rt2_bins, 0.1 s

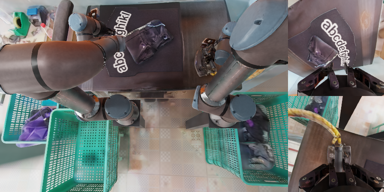R 358 -253 88, 0 0 -100, -31 95 0, 30. L 488 386 241, 49 -19 -85, 37 93 0, 44. Camera -134 98 1036, 25 8 -96, 2 -100 -8

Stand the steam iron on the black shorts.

0 128 128 128 128 128 128 254 128 128 128 128 128 128 127
